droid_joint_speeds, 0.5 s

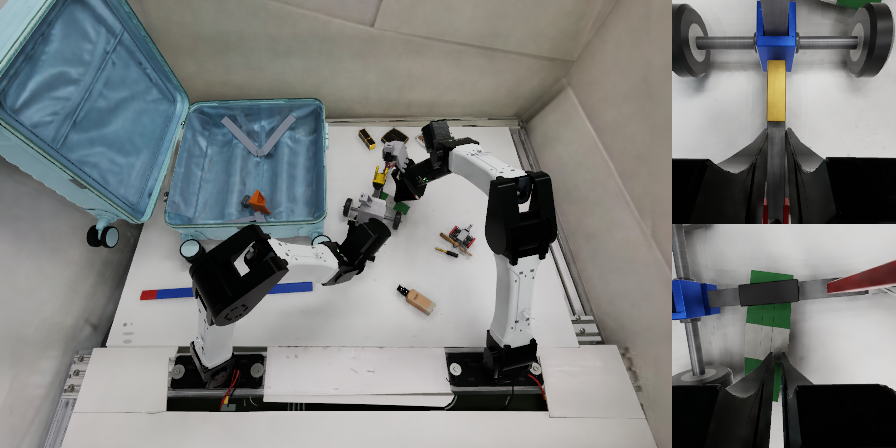R joints 12 127 98 -41 -38 -46, 448 -129 39, 14 65 -75, 92 -37 -15, 6. L joints -56 112 58 15 -31 -21, 326 -34 27, 80 -26 -54, -32 -95 -3, 14. Camera -115 39 850, 51 0 -86, -1 -100 -1

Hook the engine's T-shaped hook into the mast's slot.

[0.01, -0.05, 0.19, -0.60, 0.54, 0.14, 0.60, 0.00, 0.00, 0.00, 0.00, 0.00, -0.02, 1.00]
